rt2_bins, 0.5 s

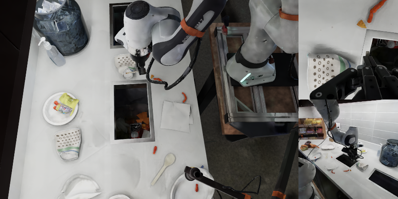R 467 49 87, 1 1 -100, -18 98 0, 4. Camera 431 499 904, 0 -36 -93, -100 0 0

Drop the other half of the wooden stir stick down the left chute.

0 137 168 113 127 128 136 255
